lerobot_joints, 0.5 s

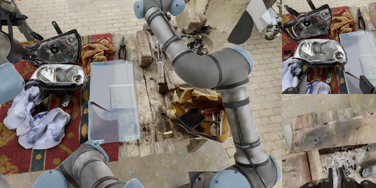R joints -68 -147 -34 -83 87 21, 869 -108 151, 13 0 -99, 1 -100 0, 13. L joints -45 -54 -110 -85 70 42, 377 363 429, 49 0 -87, -2 -100 -1, 88. Camera -38 17 923, 50 -2 -87, -1 -100 2
{"right_j1.pos": -67.8, "right_j2.pos": -146.7, "right_j3.pos": -33.7, "right_j4.pos": -82.7, "right_j5.pos": 87.3, "right_j6.pos": 21.4, "right_grip.pos": 15, "left_j1.pos": -45.3, "left_j2.pos": -53.6, "left_j3.pos": -109.7, "left_j4.pos": -85.0, "left_j5.pos": 70.0, "left_j6.pos": 42.0, "left_grip.pos": 100}

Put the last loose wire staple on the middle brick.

{"right_j1.pos": -66.6, "right_j2.pos": -145.0, "right_j3.pos": -37.0, "right_j4.pos": -81.0, "right_j5.pos": 87.3, "right_j6.pos": 20.6, "right_grip.pos": 14, "left_j1.pos": -45.3, "left_j2.pos": -53.6, "left_j3.pos": -109.7, "left_j4.pos": -85.0, "left_j5.pos": 70.0, "left_j6.pos": 42.0, "left_grip.pos": 100}
